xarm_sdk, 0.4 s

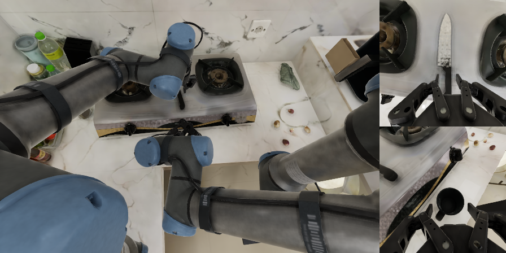R 315 -65 81, 36 -46 -81, -78 -62 0, 87. L 522 -23 153, 17 3 -99, 18 -98 0, 48. Camera 75 -1 754, 42 -8 -91, -9 -99 5
right.set_servo_cartesian([314.6, -64.8, 80.7, 179.8, -35.8, -51.5])
right.set_gripper_position(843)
left.set_servo_cartesian([522.2, -23.1, 152.7, 179.8, -9.9, 10.3])
left.set_gripper_position(466)

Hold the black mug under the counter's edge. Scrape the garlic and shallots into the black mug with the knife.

right.set_servo_cartesian([324.2, -76.4, 61.2, 179.9, -35.9, -52.4])
right.set_gripper_position(850)
left.set_servo_cartesian([521.9, -23.0, 138.3, 179.9, -9.8, 10.3])
left.set_gripper_position(470)
